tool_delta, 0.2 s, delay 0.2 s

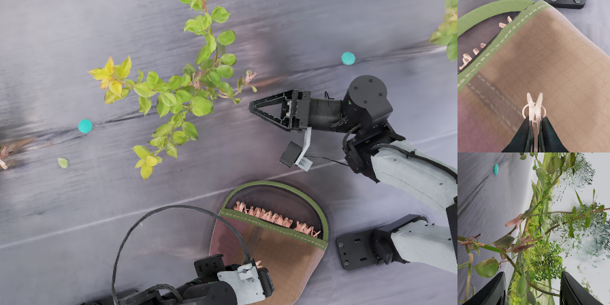R 54 672 191, -99 11 13, -12 -98 -15, 40. L 36 736 -99, 65 72 23, 33 1 -94, 7. Camera 828, 0 99 16, 100 0 0

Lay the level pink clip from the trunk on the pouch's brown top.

R500500500500500500499 L493500512500501500494
